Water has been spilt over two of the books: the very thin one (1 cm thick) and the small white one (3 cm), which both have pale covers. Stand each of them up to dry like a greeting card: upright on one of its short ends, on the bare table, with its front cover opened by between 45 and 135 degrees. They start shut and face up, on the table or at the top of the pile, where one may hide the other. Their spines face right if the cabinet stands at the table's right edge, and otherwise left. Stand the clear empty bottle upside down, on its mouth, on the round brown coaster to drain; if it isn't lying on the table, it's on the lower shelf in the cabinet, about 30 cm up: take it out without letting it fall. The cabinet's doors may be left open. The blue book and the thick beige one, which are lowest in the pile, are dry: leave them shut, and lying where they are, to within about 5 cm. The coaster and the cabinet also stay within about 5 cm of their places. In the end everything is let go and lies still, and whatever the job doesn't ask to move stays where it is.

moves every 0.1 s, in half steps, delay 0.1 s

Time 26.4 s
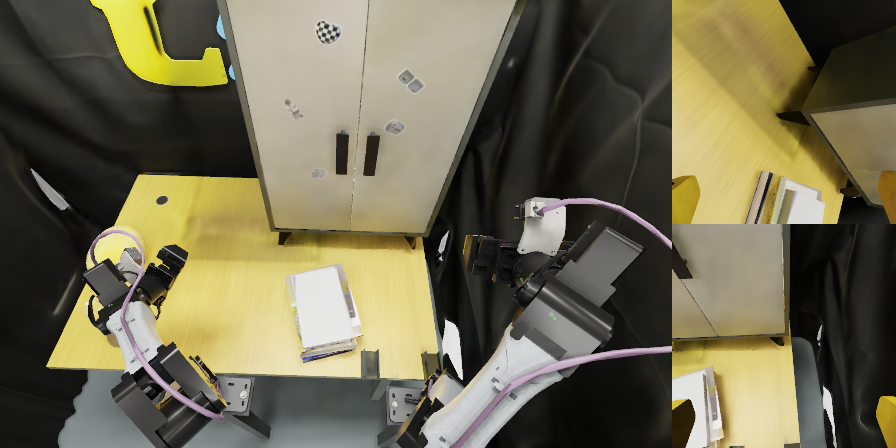C555 R570628332506556583600500493095 L406699357517558580551426543094

L543508512478496491500
L551510512474500495500
L569512517472506495500
L547506514478502497500
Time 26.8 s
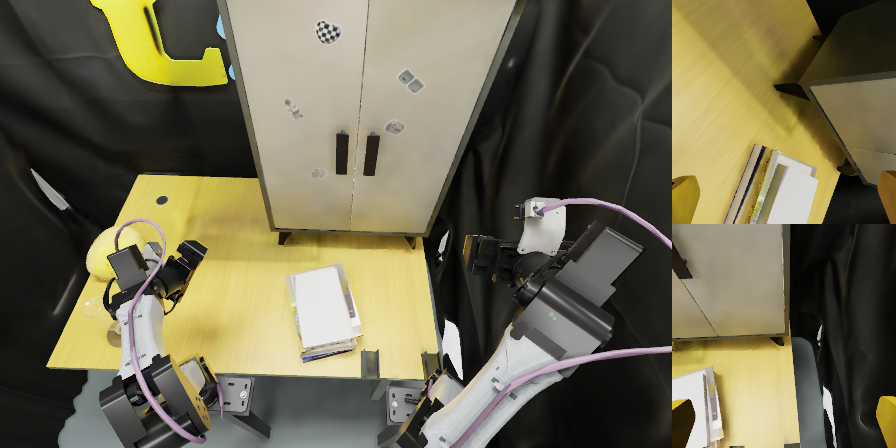C555 R570628332506556583600500493095 L415700358523565572550428548094

L542512508476498501500
L550516506476500505500
L568516509474508509500
L546510508480502507500
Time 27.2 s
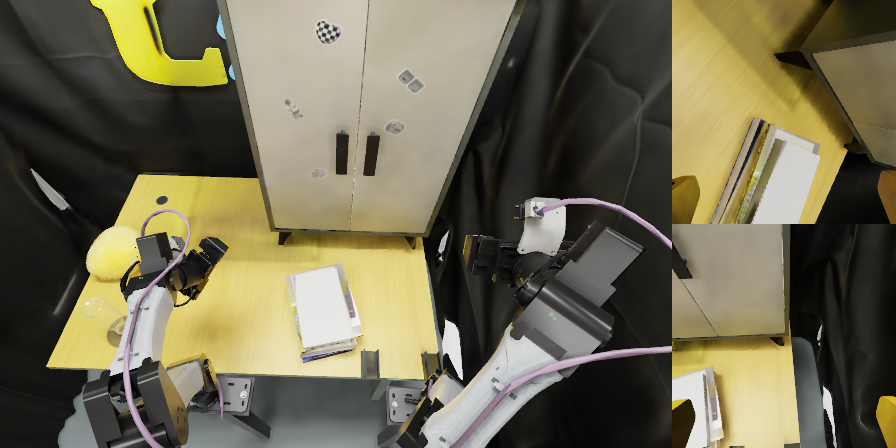C555 R570628332506556583600500493095 L427702359529573563554434552094

L540512506480500511500
L548512504481502515500
L566516503479508519500
L546510504485504515500
